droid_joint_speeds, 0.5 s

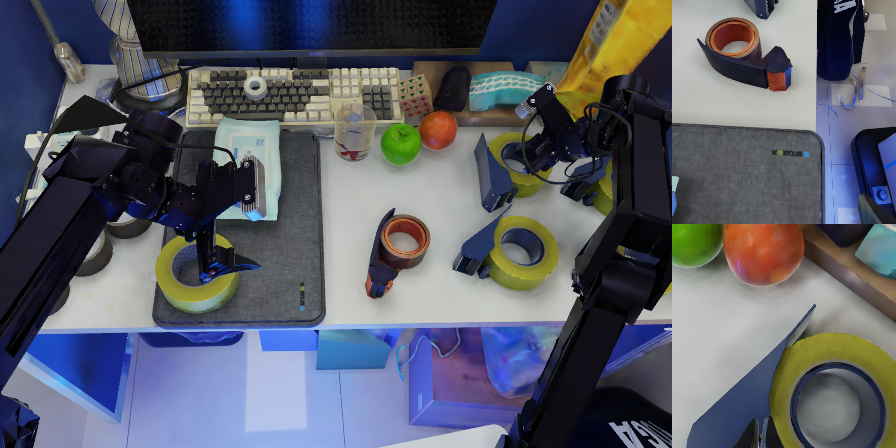R joints -31 130 122 -60 -36 -57, 499 -491 125, 53 35 -77, 53 -85 -2, 0. L joints -28 114 113 -66 41 61, 354 -1 220, -7 -72 -69, -99 10 0, 87. Camera -14 -3 858, 49 -15 -86, -20 -98 6

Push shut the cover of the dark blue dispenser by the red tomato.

[0.20, 0.10, 0.02, 0.22, 0.07, 0.22, 1.00, 0.00, 0.00, 0.00, 0.00, 0.00, 0.00, 0.00]
